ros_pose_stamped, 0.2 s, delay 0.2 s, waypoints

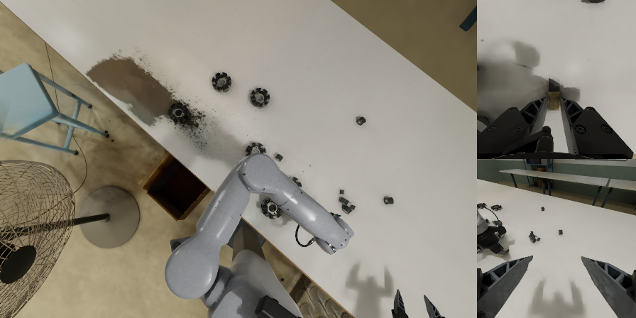R 253 -406 235, 74 30 -60, 38 -92 2, 78. L 263 -103 16, 0 0 -100, -23 -97 0, 18. Camera 220 214 1015, 10 7 -99, 57 -82 0
right_pose: {position: {x: 0.2533, y: -0.4063, z: 0.2354}, orientation: {x: -0.877, y: -0.178, z: -0.440, w: 0.079}}
right_gripper: {position: 0.0784}
left_pose: {position: {x: 0.2625, y: -0.1032, z: 0.0165}, orientation: {x: 0.993, y: -0.118, z: 0.000, w: 0.002}}
left_gripper: {position: 0.0184}

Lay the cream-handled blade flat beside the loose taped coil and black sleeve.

left_pose: {position: {x: 0.3125, y: -0.1050, z: 0.0565}, orientation: {x: 0.993, y: -0.122, z: 0.006, w: 0.002}}
left_gripper: {position: 0.0000}
